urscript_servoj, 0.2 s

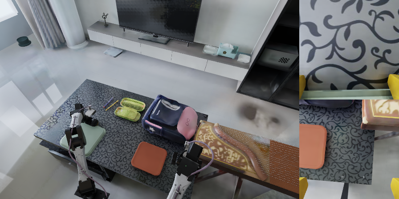R joints -12 77 98 -84 -7 -11, 275 -265 319, 47 3 -88, 3 -100 -2, 94. L joints 38 149 127 -50 18 40, 480 537 13, 42 -5 -91, -10 -100 1, 94. Camera -113 -198 1214, 62 22 -75, 33 -94 0
servoj([-0.2012, 1.3446, 1.7091, -1.4651, -0.1139, -0.1964]) # right
rq_move(0) # right
servoj([0.6546, 2.5922, 2.2157, -0.8783, 0.3071, 0.7031]) # left
rq_move(0) # left

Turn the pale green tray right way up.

servoj([0.7243, 2.5703, 2.1736, -0.8690, 0.2652, 0.6499]) # left
